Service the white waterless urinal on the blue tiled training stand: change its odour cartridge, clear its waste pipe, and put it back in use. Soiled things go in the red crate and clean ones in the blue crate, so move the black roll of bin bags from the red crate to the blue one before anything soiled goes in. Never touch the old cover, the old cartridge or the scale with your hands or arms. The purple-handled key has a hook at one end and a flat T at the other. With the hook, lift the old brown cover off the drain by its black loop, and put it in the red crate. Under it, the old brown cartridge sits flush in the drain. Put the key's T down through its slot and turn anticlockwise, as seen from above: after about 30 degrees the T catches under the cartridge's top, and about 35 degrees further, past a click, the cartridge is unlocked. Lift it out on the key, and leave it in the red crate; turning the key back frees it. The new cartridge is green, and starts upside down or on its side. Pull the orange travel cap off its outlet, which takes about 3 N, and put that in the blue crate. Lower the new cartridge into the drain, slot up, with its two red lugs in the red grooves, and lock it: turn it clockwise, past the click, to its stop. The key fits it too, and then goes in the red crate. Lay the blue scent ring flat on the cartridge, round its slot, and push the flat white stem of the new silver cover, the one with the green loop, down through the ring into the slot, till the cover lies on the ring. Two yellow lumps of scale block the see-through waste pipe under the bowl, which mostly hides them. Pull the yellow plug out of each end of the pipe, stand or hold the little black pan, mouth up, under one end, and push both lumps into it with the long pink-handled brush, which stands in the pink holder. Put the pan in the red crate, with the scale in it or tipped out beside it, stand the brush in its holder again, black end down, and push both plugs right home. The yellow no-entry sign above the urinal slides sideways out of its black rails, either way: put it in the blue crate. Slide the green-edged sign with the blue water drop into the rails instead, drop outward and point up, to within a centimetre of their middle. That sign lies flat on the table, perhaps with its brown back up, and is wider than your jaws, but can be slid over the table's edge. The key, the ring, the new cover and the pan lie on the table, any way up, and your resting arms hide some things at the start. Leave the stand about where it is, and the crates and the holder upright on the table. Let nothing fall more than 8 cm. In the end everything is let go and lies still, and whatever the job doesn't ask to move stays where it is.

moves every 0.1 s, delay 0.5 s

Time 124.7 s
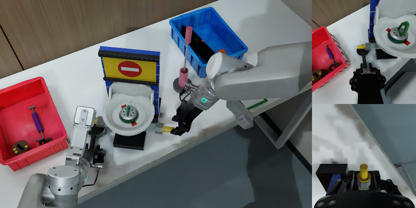C556 R508687359462593505513500599034e605597342 L451695348504573568596515478025e452616231

L498488518495528522500
L498489518495528521500
L497489518495527522500
L498492517495527522500
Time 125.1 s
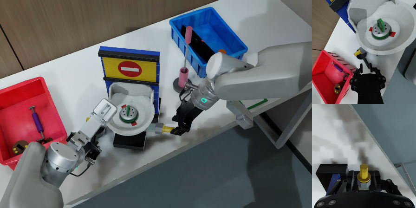C556 R508687359462593505513500599034e605597342 L450691353505580560570540441030e451608239

L499494517495528522500
L498496513496521517500
L499497510497515512500e508498514
L498498505499508507500e504501506
